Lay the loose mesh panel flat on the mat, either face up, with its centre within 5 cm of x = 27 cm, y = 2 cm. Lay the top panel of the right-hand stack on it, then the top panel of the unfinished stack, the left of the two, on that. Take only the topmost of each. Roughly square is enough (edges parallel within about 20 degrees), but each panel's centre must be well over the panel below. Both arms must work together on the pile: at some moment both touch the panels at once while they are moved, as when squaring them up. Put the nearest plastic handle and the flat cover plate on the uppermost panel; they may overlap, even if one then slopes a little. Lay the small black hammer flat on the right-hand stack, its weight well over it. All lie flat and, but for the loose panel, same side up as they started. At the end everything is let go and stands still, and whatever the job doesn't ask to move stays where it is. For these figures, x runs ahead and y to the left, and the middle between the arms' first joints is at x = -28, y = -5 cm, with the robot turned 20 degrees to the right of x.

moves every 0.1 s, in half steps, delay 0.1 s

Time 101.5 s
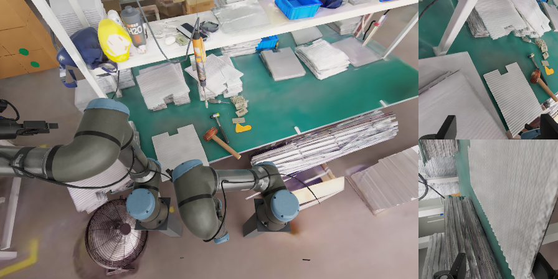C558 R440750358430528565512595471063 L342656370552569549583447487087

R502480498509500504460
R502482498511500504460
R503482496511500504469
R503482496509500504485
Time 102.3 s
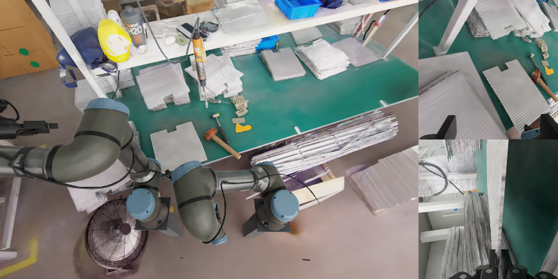C558 R439741359428519566508598481008 L342656370552569549583447487087

R487476512
R495488505
hold
hold
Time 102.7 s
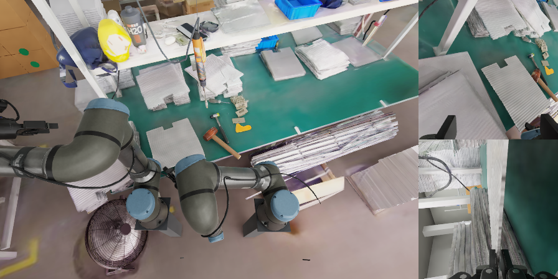C558 R437738361426517565508598483008 L342656370552569549583447487087

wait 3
R493502515
R473510554
R454516603500504500492
R447518638502506500492
R456512642502506500492
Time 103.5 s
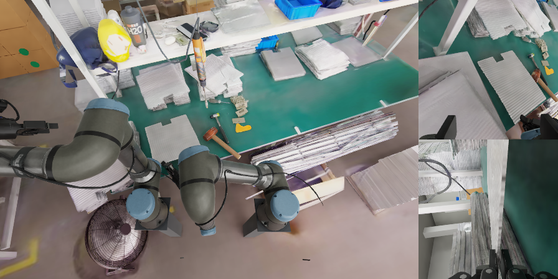C558 R430739376427517566507598483008 L342656370552569549583447487087

R473506609
R489504553
R498504512
R498504498
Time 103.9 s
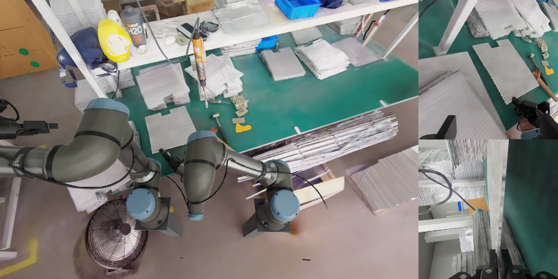C558 R427740390428516567506598483008 L342656370552569549583447487087

R498504500
R498504500
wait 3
R500510500
R498518502
